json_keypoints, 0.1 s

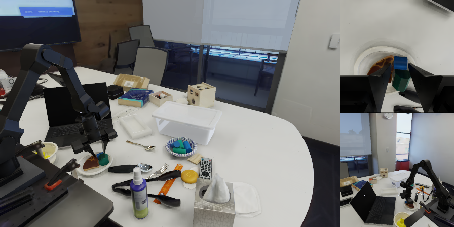R 338 23 32, 9 -5 -99, 90 -43 10, 39. Camera -146 -633 616, 77 45 -45, 51 -86 0
{"arm": {"points": [326.6, 28.2, 151.3, 311.2, 35.2, 28.9, 364.0, 9.9, 34.9]}}

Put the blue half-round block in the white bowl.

{"arm": {"points": [327.0, 28.2, 151.2, 313.5, 34.2, 29.0, 362.5, 10.7, 34.6]}}
